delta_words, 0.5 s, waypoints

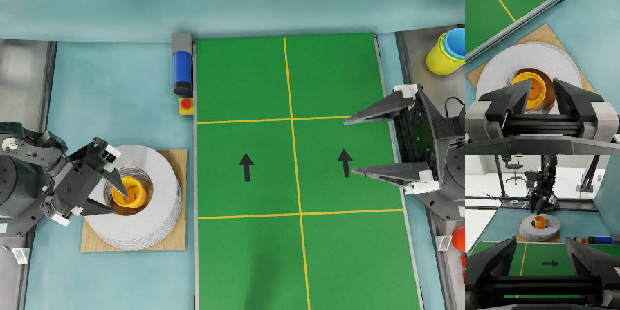R 173 496 158, -99 12 -6, -7 -2 100, 67. L -226 663 106, 49 81 -31, -54 0 -84, 29. Camera 769, -1 96 28, 100 1 0

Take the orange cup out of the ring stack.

R right 0 L left 4 down 34 away 1 tipaway 0 close 1
